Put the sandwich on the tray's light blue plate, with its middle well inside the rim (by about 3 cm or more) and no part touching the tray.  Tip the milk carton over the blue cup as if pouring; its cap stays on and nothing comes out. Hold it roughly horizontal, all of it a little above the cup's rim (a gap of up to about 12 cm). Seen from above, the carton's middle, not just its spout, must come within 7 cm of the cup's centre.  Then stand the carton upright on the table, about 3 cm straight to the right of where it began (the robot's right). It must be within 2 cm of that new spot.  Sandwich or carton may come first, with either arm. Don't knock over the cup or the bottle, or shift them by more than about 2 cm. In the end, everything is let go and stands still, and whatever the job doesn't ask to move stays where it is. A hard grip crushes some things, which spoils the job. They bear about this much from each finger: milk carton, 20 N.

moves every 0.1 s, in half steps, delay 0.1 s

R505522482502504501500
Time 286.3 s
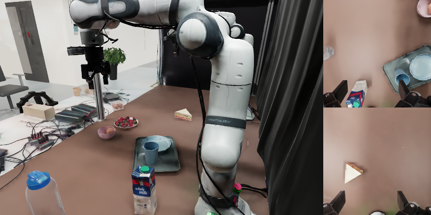C522 R532548666509599492533505594088e636497629 L433553451504600495540503592088e532496393

R511544465503508504500
R515558454504510505500
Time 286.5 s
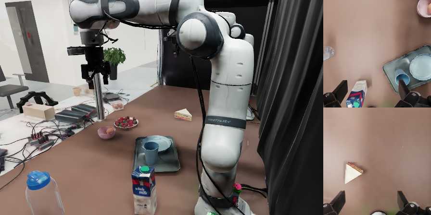C522 R533552663508599493536504593088e639496628 L433553451504600495540503592088e532496393

R518556457504510505500
R513554462504510505500
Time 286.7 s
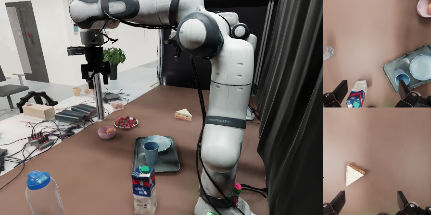C522 R535558658507600494539503592088e644495625 L433553451504600495540503592088e532496393

R510556463503510506500
R513554462505510507500
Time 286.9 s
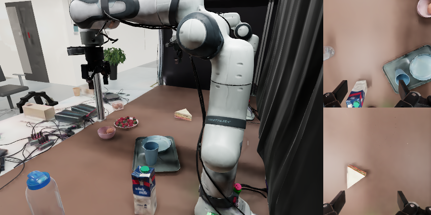C522 R535562655505600495542502591088e647495624 L433553451504600495540503592088e532496393

R514554460505510507500
R514556460504510505500
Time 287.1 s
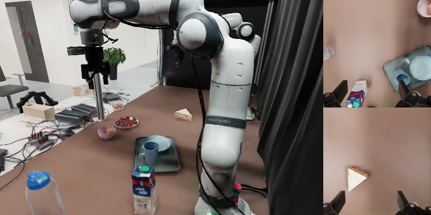C522 R537569650502600497546502589088e652494621 L433553451504600495540503592088e532496393

R513556462504512505500
R512554464504512505500
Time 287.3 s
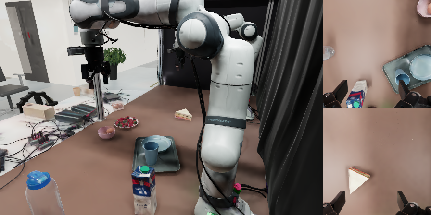C522 R538574647501600498548501587088e654494620 L433553451504600495540503592088e532496393

R514554460505512507500
R514554460505512507500
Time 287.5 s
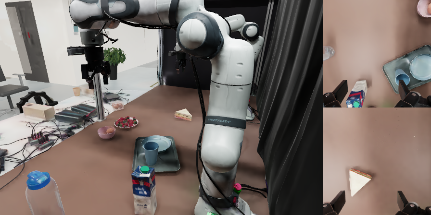C522 R539579643500600499552501585088e657494619 L433553451504600495540503592088e532496393

R513554462505512507500
R513554462504512505500
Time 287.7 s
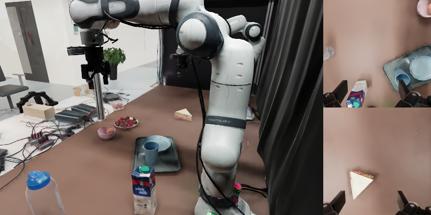C522 R541585639497600501556500583088e659494617 L433553451504600495540503592088e532496393

R512552459504512505500
R512552459506512505500
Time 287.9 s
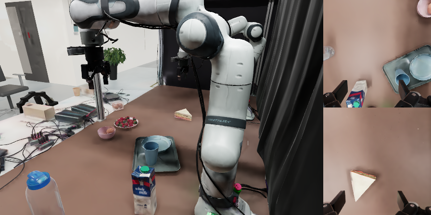C522 R542591634496600503560500580088e661495616 L433553451504600495540503592088e532496393

R514552460505510507500
R515552463506510505500
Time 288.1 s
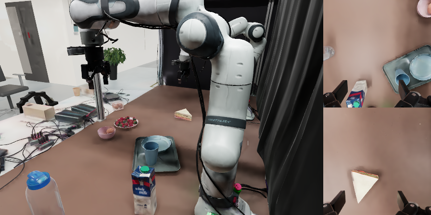C522 R543596630495600505563500578088e662495615 L433553451504600495540503592088e532496393

R513552462504512505500
R511552461506512505500
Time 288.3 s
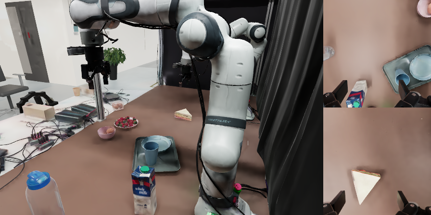C522 R545602626493600507566499575088e663495614 L433553451504600495540503592088e532496393

R511554461505512507500
R513554462506510505500
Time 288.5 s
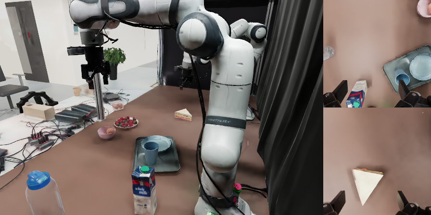C522 R547609620491599510570499571088e662495612 L433553451504600495540503592088e532496393

R512552459504510505500
R511552458504510505500
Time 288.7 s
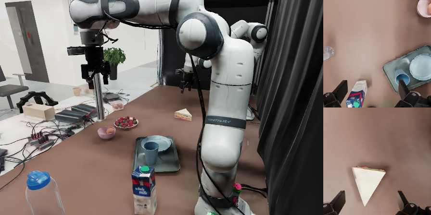C522 R548613617491599511572499569088e662495612 L433553451504600495540503592088e532496393

R511552461504510505500
R507530479503506504500
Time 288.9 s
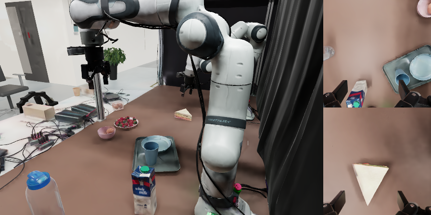C522 R550618612490599513575499566088e660495611 L433553451504600495540503592088e532496393

R504526484503504504500
R504528484503506504500
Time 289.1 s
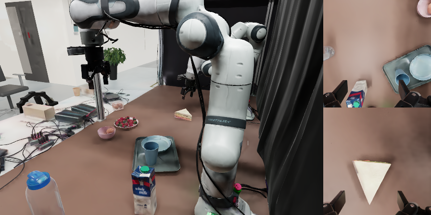C522 R550622610489598514576500565088e658495610 L433553451504600495540503592088e532496393

R507538474504506502500
R502520488
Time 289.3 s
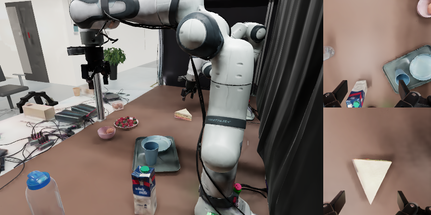C522 R551625608488598515577500563088e657495610 L433553451504600495540503592088e532496393

R497514496
R498516495501502503500
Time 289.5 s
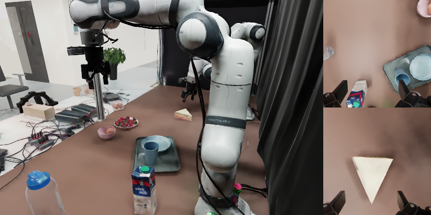C522 R551627607488598515578499563088e655495610 L433553451504600495540503592088e532496393

R501522489
R503518495
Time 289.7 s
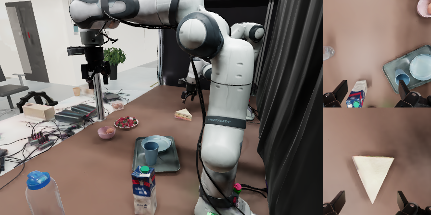C522 R552629605488598516578500562088e654495610 L433553451504600495540503592088e532496393

R501512498
R499512497
